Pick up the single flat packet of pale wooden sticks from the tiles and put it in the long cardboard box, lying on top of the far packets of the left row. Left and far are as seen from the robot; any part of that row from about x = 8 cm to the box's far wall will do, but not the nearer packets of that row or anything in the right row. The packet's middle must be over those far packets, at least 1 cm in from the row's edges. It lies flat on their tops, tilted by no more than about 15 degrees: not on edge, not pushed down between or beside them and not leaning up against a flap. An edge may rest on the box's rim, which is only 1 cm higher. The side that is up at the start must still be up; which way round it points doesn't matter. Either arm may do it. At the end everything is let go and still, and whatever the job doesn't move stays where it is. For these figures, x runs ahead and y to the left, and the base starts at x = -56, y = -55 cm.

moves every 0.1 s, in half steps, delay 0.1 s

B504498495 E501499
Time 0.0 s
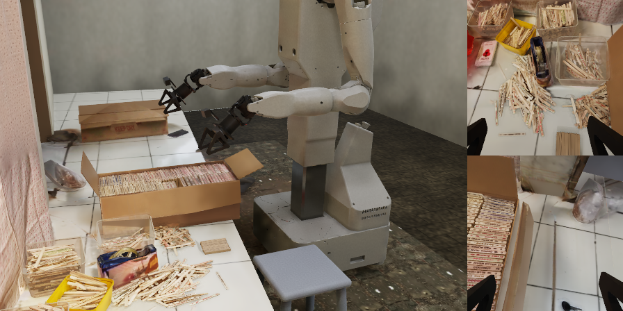C520 R418633772422560480464485592089e563604819 L473637639431563465466515593089e611604699 E500564

R497496501 B507496489
R497496501 L500498496 B511495484
R497496503 B513494482
R497498503 B514493481
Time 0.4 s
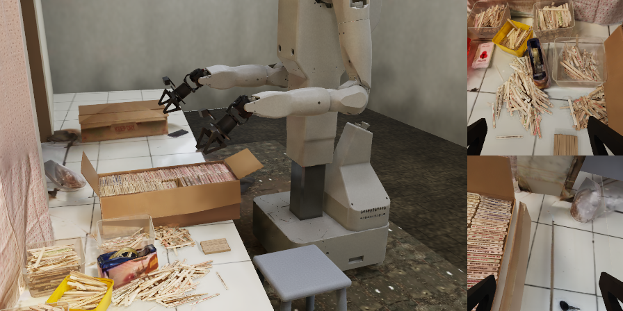C520 R417633776422560481466485593089e562604819 L468637642430563467468515594089e608604699 E500564

B514493482
B514493482
B514493482
B514493482
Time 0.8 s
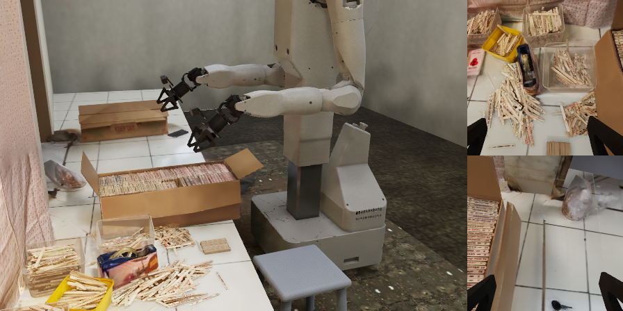C520 R414633782421560484469485594089e561604820 L461637646429563469472515595089e602604698 E500564

B514492482
B514492482
B514492482
B514493482
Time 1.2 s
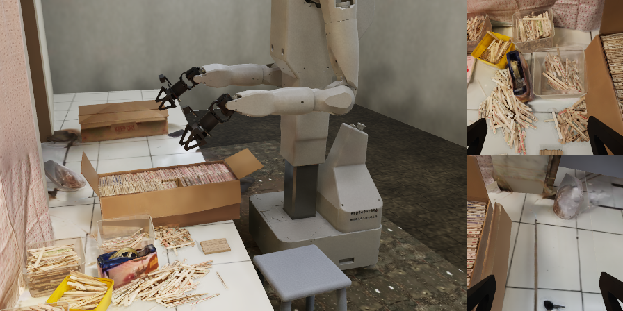C520 R411633790421560487473485595089e559604822 L452637652428563472476515596089e595604698 E500564

B514493481
B514493482
B514493481
B514493482
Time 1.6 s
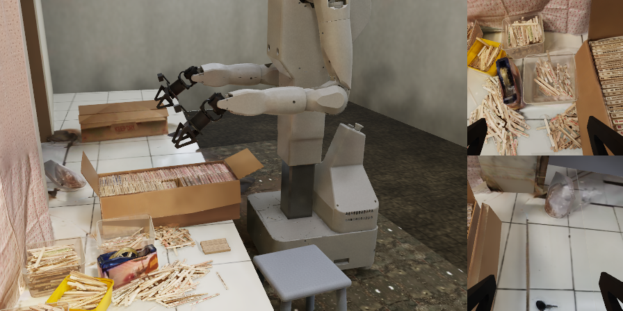C520 R408633798420560491477485596089e558604823 L444637658427563475479515597089e589604698 E500564

B514493482
B514493482
B514493482
B514493481
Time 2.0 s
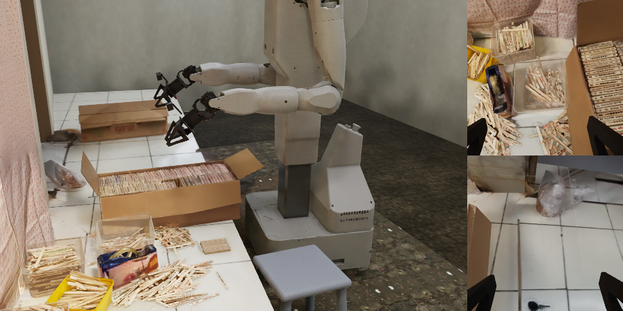C520 R406633804420560493480485597089e556604824 L437637663426563477483515597089e584604699 E500564

B514493481
B514493482
B514493482
B514493482
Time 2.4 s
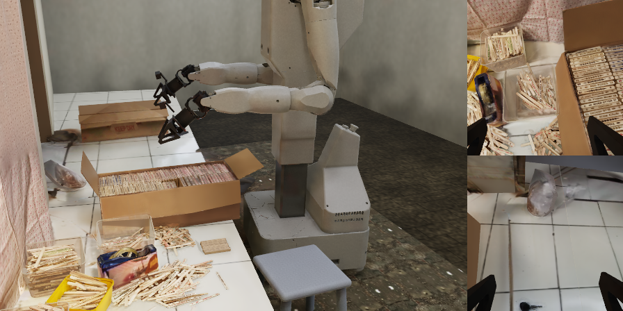C520 R404633812420560497485485598089e555604826 L429637670425563481487515598089e576604699 E500564

B514493482
B514493482
B514493482
B514492482
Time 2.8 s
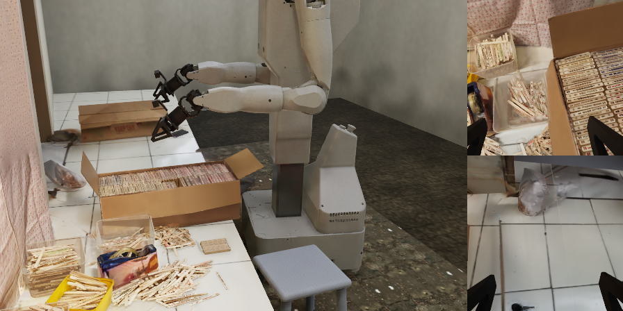C520 R402633819420560499488485598089e554604828 L422637676424563483490515598089e571604700 E500564

B515492481
B515493481
B515493482
B514493482
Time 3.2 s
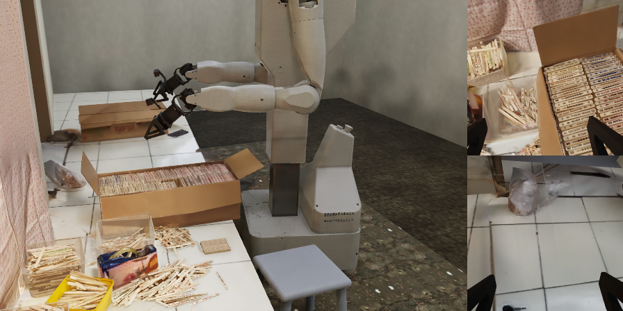C520 R401633826420560503492485598089e552604829 L415637683424563486494515599089e565604701 E500564

B510495488
B507497493
hold
hold
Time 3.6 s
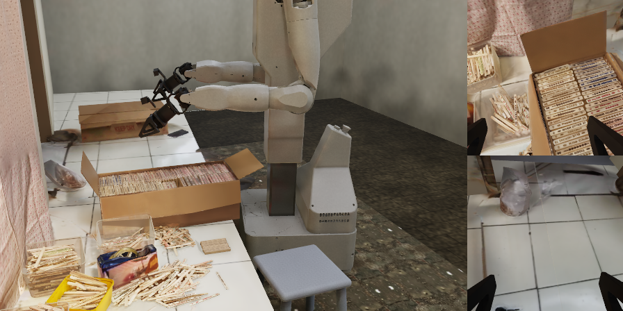C520 R400633832420560505495485599089e551604831 L410637688424563488497515599089e560604702 E500564

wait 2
L504510498e502500500
L515544487502500494500e506500496
L531590473507498486500e510498490
L556638457511496479500e517498487
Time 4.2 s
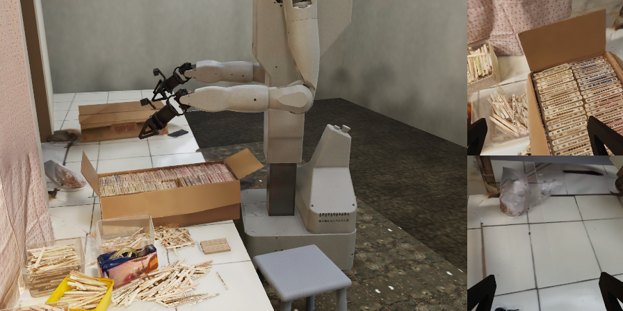C520 R399633832420560505495485599089e551604831 L411641687425565489497513599089e561604702 E500564

L583670440511494473500e525496481
L607688433511492471500e529496479
L628696430515490471500e531494477
L648694427516488469500e531494477
